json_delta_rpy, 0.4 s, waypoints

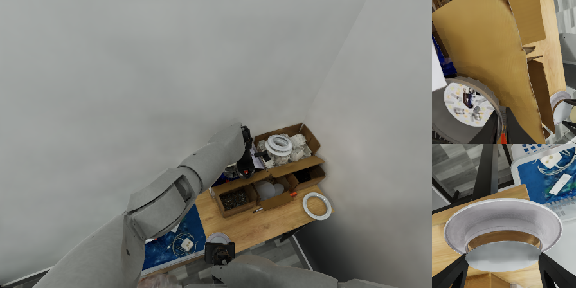R 302 42 32, 40 3 -92, 1 100 4, 68. L 561 -79 166, -36 -21 -91, -93 -3 37, 8. Base. Camera 158 57 998, 56 0 -83, 0 -100 0

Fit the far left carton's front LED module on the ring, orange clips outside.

{"right": {"position": {"x": -2.0, "y": 1.6, "z": -3.0}, "rotation": {"roll": -0.1, "pitch": -0.1, "yaw": -0.1}, "grip": 0.91}, "left": {"position": {"x": -4.3, "y": 0.8, "z": 22.2}, "rotation": {"roll": 0.0, "pitch": 0.0, "yaw": 0.1}, "grip": 0.00}}
